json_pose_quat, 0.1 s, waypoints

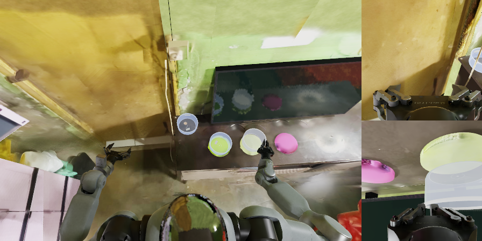R 462 -510 105, 85 -31 -43, 34 94 0, 10. L 421 346 233, 78 -20 -60, -26 -97 0, 102. Camera 35 16 1336, 43 0 -90, -3 -100 -1
{"right": {"position": [0.462, -0.510, 0.105], "rotation": [0.527, 0.147, 0.832, -0.092], "gripper": 0.010}, "left": {"position": [0.421, 0.346, 0.233], "rotation": [0.057, 0.886, -0.117, 0.445], "gripper": 0.102}}

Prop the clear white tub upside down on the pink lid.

{"right": {"position": [0.462, -0.519, 0.112], "rotation": [0.543, 0.240, 0.803, -0.040], "gripper": 0.000}}
